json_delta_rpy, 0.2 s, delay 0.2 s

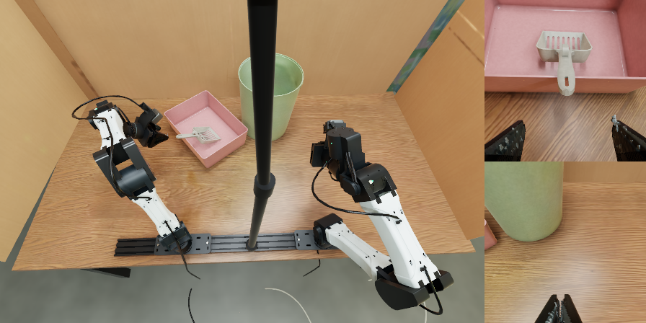R 222 -211 310, 82 0 -57, 0 -100 -1, 0. L 380 337 188, 42 -61 -67, -79 -61 5, 53. Camera -189 48 909, 51 -2 -86, -3 -100 0

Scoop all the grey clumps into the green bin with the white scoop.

{"left": {"position": {"x": -0.5, "y": -0.4, "z": 0.3}, "rotation": {"roll": -0.2, "pitch": 0.0, "yaw": 0.0}}}
